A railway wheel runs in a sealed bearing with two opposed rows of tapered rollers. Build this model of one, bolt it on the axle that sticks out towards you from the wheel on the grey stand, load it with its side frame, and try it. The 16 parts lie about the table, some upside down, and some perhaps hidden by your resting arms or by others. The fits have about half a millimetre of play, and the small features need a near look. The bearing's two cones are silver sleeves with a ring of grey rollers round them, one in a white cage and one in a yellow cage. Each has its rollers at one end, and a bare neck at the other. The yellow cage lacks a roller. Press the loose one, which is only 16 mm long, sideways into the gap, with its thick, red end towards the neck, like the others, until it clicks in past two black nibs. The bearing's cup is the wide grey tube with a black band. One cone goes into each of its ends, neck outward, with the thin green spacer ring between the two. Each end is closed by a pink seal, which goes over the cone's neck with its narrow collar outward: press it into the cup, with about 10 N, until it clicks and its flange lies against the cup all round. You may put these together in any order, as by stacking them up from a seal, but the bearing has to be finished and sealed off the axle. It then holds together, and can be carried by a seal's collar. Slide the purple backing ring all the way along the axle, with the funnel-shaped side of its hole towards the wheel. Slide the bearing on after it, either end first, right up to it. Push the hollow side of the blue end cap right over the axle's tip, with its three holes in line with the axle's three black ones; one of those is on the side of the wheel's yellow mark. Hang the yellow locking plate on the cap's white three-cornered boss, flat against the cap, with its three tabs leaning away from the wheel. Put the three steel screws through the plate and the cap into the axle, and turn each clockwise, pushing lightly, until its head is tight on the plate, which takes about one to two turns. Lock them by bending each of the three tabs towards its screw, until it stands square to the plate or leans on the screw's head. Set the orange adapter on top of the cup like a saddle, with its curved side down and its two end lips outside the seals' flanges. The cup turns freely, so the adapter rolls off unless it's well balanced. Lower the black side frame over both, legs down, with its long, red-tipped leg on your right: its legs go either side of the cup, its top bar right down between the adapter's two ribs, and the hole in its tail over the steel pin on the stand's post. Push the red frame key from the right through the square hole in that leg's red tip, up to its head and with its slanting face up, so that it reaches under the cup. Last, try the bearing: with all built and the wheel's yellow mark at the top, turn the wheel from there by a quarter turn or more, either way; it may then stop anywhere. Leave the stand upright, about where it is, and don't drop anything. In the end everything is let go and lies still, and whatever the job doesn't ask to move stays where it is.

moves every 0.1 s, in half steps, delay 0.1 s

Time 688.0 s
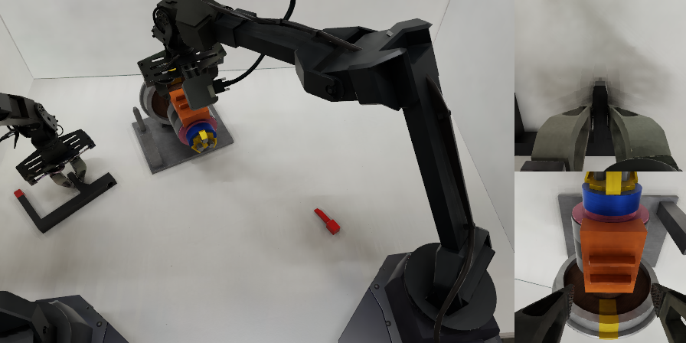C556 R463631387487596523411499454067 L397678361501600498428499431015

L497498504500500500486
L498478502
L497456504
L497440506
L496428512
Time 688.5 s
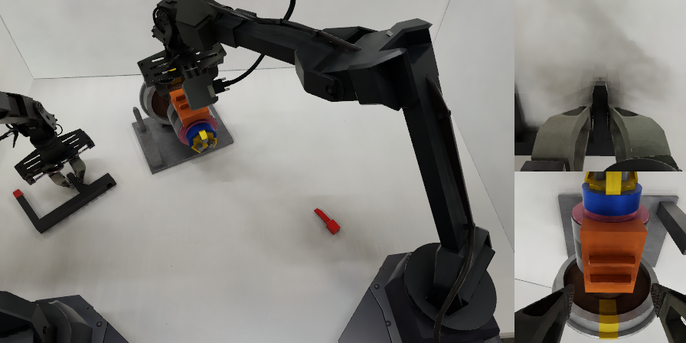C556 R463631387487596523411499454067 L397675360501600496428498431015

L496448512506498503490
L497466510
L497480508
L499484508
